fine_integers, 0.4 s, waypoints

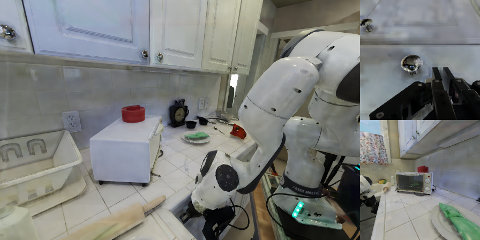R 413 181 -117, 33 -28 -90, 49 86 -8, 10. Camera 326 628 448, 30 -90 -30, -94 -33 6
41342,18135,-11731,6743,26368,-2686,1041

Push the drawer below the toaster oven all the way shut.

41829,18207,-12032,6515,26439,-2695,1051
